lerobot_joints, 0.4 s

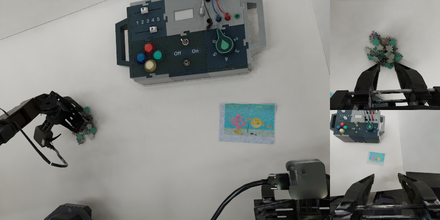R joints 14 -49 57 -6 51 9, 212 -258 246, 50 7 -86, 13 -99 -1, 68. L joints 7 24 31 -10 37 -129, 341 313 15, -3 -10 -99, 60 79 -10, 41. Camera 292 -200 859, 7 29 -95, 2 -96 -29
{"right_j1.pos": 13.6, "right_j2.pos": -48.9, "right_j3.pos": 57.4, "right_j4.pos": -5.6, "right_j5.pos": 50.9, "right_j6.pos": 8.9, "right_grip.pos": 100, "left_j1.pos": 6.7, "left_j2.pos": 24.3, "left_j3.pos": 31.2, "left_j4.pos": -10.0, "left_j5.pos": 36.5, "left_j6.pos": -129.2, "left_grip.pos": 60}

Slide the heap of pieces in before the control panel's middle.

{"right_j1.pos": 13.6, "right_j2.pos": -48.9, "right_j3.pos": 57.4, "right_j4.pos": -5.6, "right_j5.pos": 50.9, "right_j6.pos": 8.9, "right_grip.pos": 100, "left_j1.pos": 0.5, "left_j2.pos": 23.5, "left_j3.pos": 32.0, "left_j4.pos": -9.9, "left_j5.pos": 36.5, "left_j6.pos": -129.1, "left_grip.pos": 50}
